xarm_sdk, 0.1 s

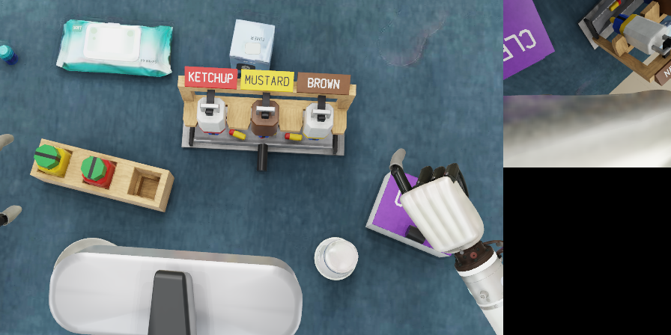R 383 -223 207, 60 21 -77, 44 72 54, 73, tips -22 82 134, -32 148 146, -32 81 87, -42 81 67, -56 83 55. L 339 391 211, 47 -42 -78, 85 -1 52, 103, tips -1 69 141, 8 164 142, 18 80 84, 35 78 77, 50 82 63. Camera 205 21 1124, 18 1 -98, 5 -100 0
right.set_servo_cartesian([382.9, -223.2, 206.8, 144.7, 19.9, 135.2])
right.set_gripper_position(605)
right.move_thumb(-22.0, 81.8, 133.9)
right.move_index(-31.9, 148.0, 145.7)
right.move_middle(-32.1, 80.6, 86.9)
right.move_ring(-42.2, 81.1, 66.9)
right.move_little(-56.3, 83.4, 54.5)
left.set_servo_cartesian([339.4, 390.5, 211.1, 146.2, 20.8, 76.2])
left.set_gripper_position(850)
left.move_thumb(-1.0, 69.1, 140.9)
left.move_index(7.6, 164.4, 142.4)
left.move_middle(18.2, 80.0, 84.2)
left.move_ring(35.1, 78.5, 76.9)
left.move_little(50.1, 82.4, 63.4)

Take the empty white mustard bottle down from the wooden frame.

right.set_servo_cartesian([387.4, -190.3, 196.9, 147.2, 28.0, 139.8])
right.set_gripper_position(535)
right.move_thumb(-21.7, 83.3, 132.7)
right.move_index(-32.3, 145.8, 145.8)
